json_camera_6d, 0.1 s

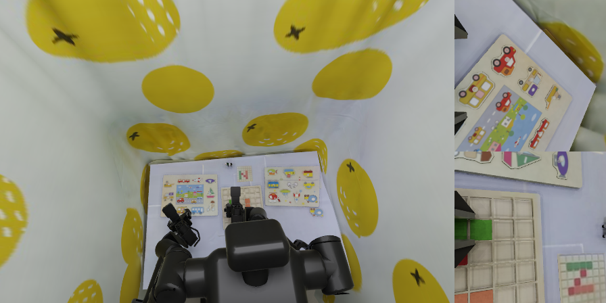R 24 286 1209, -10 0 100, 100 -1 10, 24. L -240 321 1130, -34 -6 94, 78 -58 24, 79. Camera 1249, -2 -41 -91
{"right": {"position": [0.024, 0.286, 1.209], "rotation": [-0.005, -1.000, -0.002, 0.995, -0.005, 0.099], "gripper": 0.024}, "left": {"position": [-0.240, 0.321, 1.130], "rotation": [-0.527, -0.813, -0.247, 0.778, -0.579, 0.244], "gripper": 0.079}}

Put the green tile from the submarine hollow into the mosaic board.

{"right": {"position": [0.026, 0.286, 1.210], "rotation": [-0.012, -1.000, -0.004, 0.995, -0.013, 0.096], "gripper": 0.018}, "left": {"position": [-0.240, 0.321, 1.130], "rotation": [-0.527, -0.813, -0.247, 0.778, -0.579, 0.245], "gripper": 0.080}}
